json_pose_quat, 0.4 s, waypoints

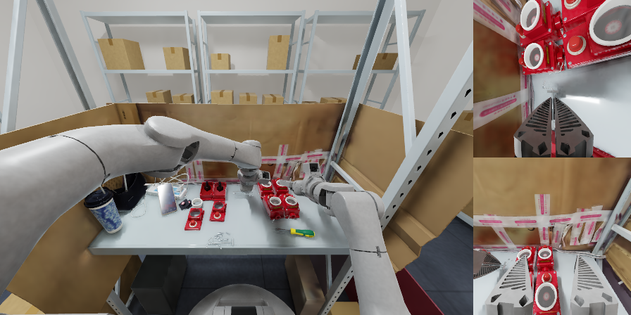R 500 -249 146, 87 0 -50, 0 -100 0, 119. L 552 -28 40, 49 -2 -87, -87 2 -49, 3. Base. Camera -117 26 618, 88 0 -48, 0 -100 0
{"right": {"position": [0.500, -0.249, 0.146], "rotation": [0.000, -0.865, 0.001, -0.502], "gripper": 0.119}, "left": {"position": [0.552, -0.028, 0.040], "rotation": [0.173, -0.678, 0.691, -0.182], "gripper": 0.003}, "base": [0.000, 0.000, 0.000]}

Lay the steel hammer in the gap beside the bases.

{"right": {"rotation": [0.000, -0.865, 0.000, -0.502]}, "left": {"position": [0.560, -0.021, 0.036], "rotation": [0.181, -0.679, 0.687, -0.184], "gripper": 0.000}}
